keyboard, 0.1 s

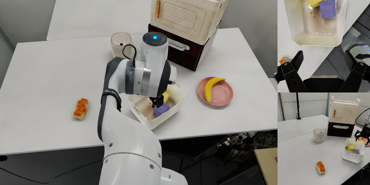R 31 706 447, -4 100 6, 61 7 -79, 89. Camera 944, -1 83 56, 100 1 0

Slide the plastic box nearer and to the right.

> a3 r1 x1
